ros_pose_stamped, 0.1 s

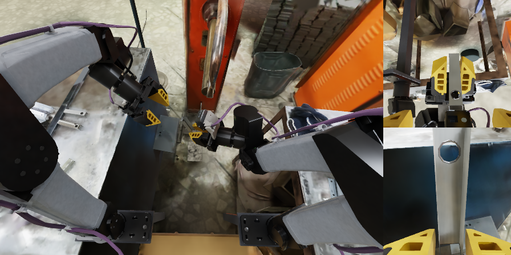R 278 10 63, 33 88 -34, 94 -33 6, 19. L 298 106 145, -18 -66 -73, 96 -29 3, 55. Camera 48 7 539, 45 2 -89, 2 -100 -1
right_pose: {position: {x: 0.2784, y: 0.0099, z: 0.0630}, orientation: {x: -0.658, y: -0.489, z: -0.482, w: 0.309}}
right_gripper: {position: 0.0188}
left_pose: {position: {x: 0.2980, y: 0.1065, z: 0.1447}, orientation: {x: 0.752, y: 0.549, z: -0.286, w: 0.227}}
left_gripper: {position: 0.0549}

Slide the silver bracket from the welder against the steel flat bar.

right_gripper: {position: 0.0117}
left_pose: {position: {x: 0.2962, y: 0.0825, z: 0.1555}, orientation: {x: 0.745, y: 0.534, z: -0.306, w: 0.257}}
left_gripper: {position: 0.0555}
